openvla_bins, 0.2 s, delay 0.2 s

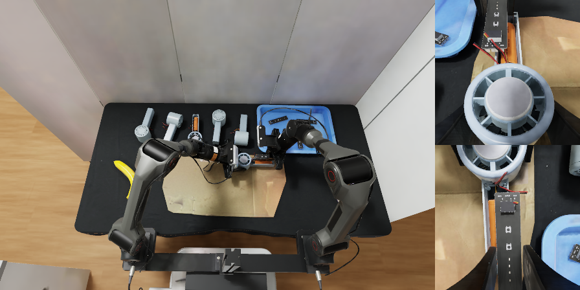R 204 44 1041, -25 43 86, 2 -89 45, 20. L 103 70 1071, 84 26 47, -2 89 -46, 59. Camera 1013, 0 -46 -89

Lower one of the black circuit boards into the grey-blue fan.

127 130 129 128 128 128 36 128 128 128 128 128 128 45
